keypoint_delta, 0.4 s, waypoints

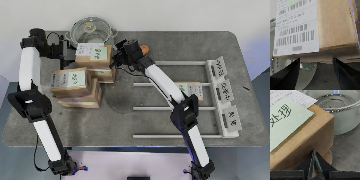R -106 722 532, -67 56 48, 68 21 70, 0. L -298 720 547, 62 69 38, -3 50 -87, 50. Camera 902, 0 90 44, 100 0 0

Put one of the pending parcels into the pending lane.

R505487491483491481480492483 L545487506519488488519482495
